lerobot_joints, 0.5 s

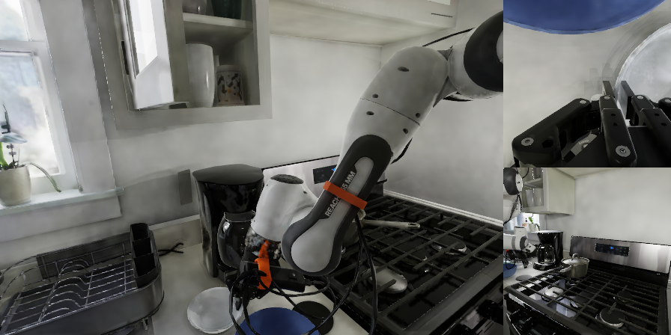R joints 34 37 6 -115 -2 171 60, 517 450 29, 22 27 -94, 30 90 32, 12. Camera 49 671 494, 84 -49 -22, -51 -86 -5
{"j1.pos": 33.8, "j2.pos": 36.8, "j3.pos": 6.3, "j4.pos": -114.7, "j5.pos": -1.8, "j6.pos": 171.1, "j7.pos": 59.9, "grip.pos": 14}

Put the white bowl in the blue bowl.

{"j1.pos": 34.2, "j2.pos": 37.4, "j3.pos": 5.9, "j4.pos": -114.4, "j5.pos": -1.8, "j6.pos": 172.3, "j7.pos": 60.3, "grip.pos": 0}
